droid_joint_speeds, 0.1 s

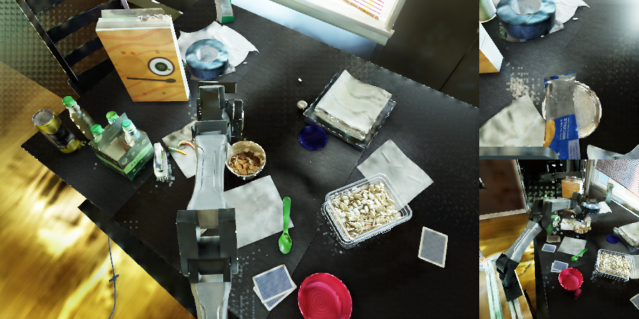R joints 20 153 138 -27 4 4, 622 221 70, 72 19 -67, 25 -97 1, 69. Camera 148 1 805, 46 17 -87, 31 -95 -1

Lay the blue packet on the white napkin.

[0.00, 0.09, 0.13, -0.06, -0.04, -0.01, 0.06]
